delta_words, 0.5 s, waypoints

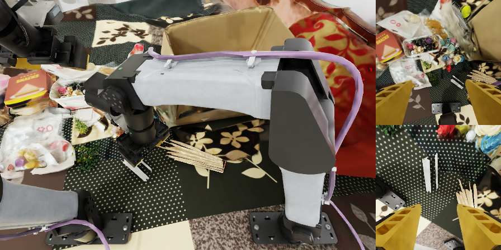R -110 439 250, -8 100 4, 65 2 76, 59. L -286 253 361, 2 89 45, 100 0 -3, 93. Camera 548, 0 80 61, 100 1 0

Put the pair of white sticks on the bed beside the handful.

R up 10 away 2 tipaway 1 tipleft 2 open 1 L right 0
